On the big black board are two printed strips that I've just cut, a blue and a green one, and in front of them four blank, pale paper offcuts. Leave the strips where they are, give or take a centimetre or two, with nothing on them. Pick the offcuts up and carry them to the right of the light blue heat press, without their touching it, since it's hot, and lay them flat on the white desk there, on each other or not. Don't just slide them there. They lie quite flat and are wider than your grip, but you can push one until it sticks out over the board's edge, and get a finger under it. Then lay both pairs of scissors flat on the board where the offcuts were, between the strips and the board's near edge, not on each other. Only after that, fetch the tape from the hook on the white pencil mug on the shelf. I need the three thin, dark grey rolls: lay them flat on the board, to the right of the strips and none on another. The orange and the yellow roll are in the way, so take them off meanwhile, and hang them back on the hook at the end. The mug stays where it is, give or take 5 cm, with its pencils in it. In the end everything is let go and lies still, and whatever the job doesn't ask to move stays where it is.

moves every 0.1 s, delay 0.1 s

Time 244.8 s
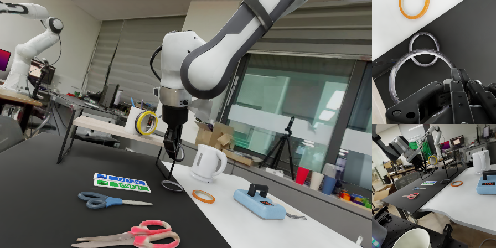C500 R499530394523589539494541409006e557400309

R509532497481500476494
R508532497481500476494
R507533496481500476494
R506533495481500477494
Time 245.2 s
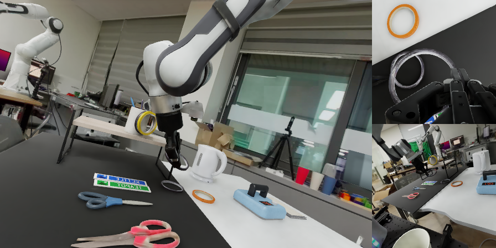C500 R505536391545586526504527404006e549407314

R506534494480501477494
R505534494480501478494
R502537496483501482494
R499541497486502487494
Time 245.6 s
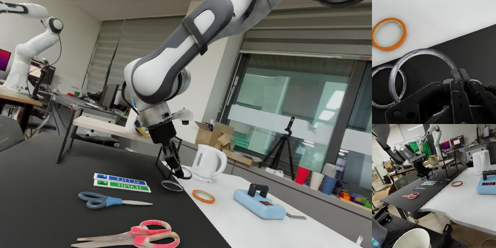C500 R510542389564576514509511401006e540418319

R496542498490502492494
R495539498493502496494
R495532497494502498494
R495527496494502499494
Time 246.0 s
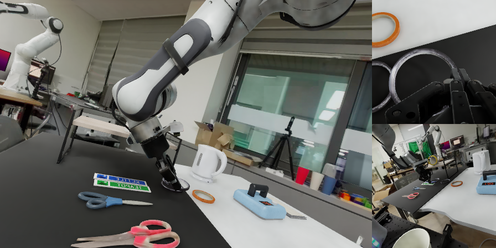C500 R510552389570570510510505401006e535428322

R495523496495503500494
R495521497495503500494
R495520497495503501494
R495520496495503501494
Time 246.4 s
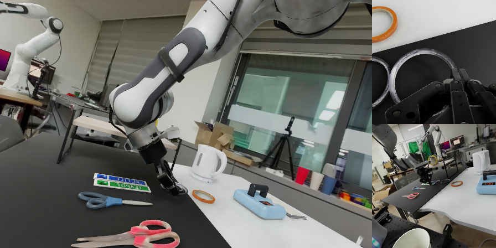C500 R510555389571570510510504401006e533432323

R496521496496502501494
R496521496496502501494
R495521496496502501494
R494519497496502501494
